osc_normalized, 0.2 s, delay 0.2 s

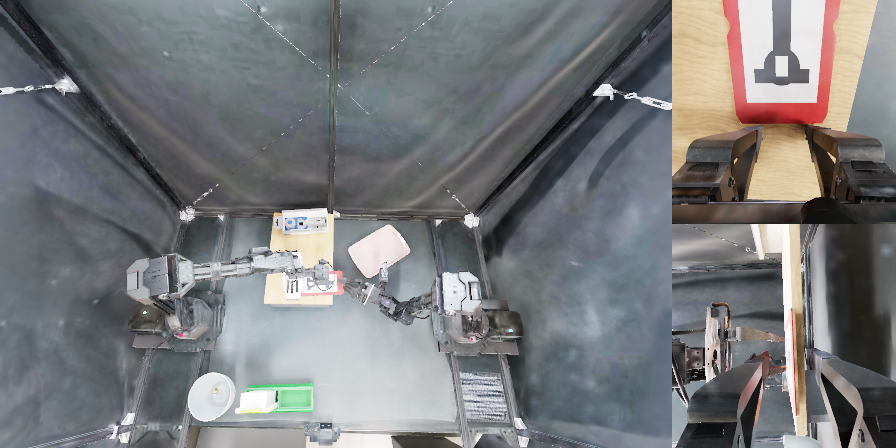R 121 -39 104, 47 88 -2, -1 -1 -100, 30. L 109 121 113, -1 2 -100, -100 -7 1, 39. Camera -164 1 1135, 44 -2 -90, 1 -100 3

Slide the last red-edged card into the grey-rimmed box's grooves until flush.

[0.017, -0.034, 0.017, 0.005, -0.005, -0.001, 1.00, 0.068, 0.057, 0.067, -0.047, 0.043, 0.094, -0.28]
